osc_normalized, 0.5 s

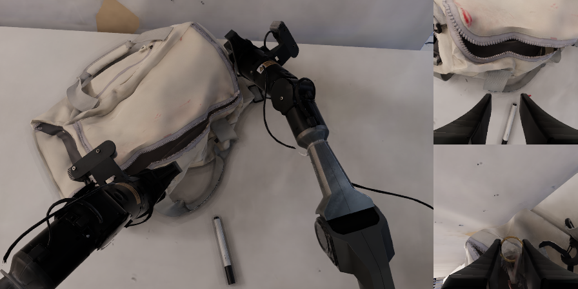R 654 4 124, 73 52 -44, -14 -53 -84, 23. L 305 133 192, 45 -9 -89, 52 -78 35, 31. Camera 84 -1 895, 41 3 -91, 8 -100 0

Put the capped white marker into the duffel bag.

[0.003, -0.002, -0.005, 0.000, 0.000, 0.000, 1.00, -0.257, -0.425, -0.257, 0.151, 0.074, -0.058, 0.17]
